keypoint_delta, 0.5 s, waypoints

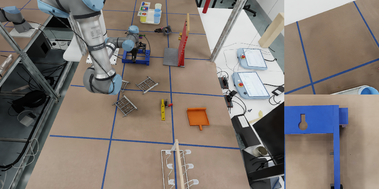R -56 948 1025, 0 100 1, -8 1 -100, 9. L 251 642 1778, 32 95 -4, -38 9 -92, 88. Camera 972, 1 82 58, 100 -1 0

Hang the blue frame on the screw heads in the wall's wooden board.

R499456499499500487501499506
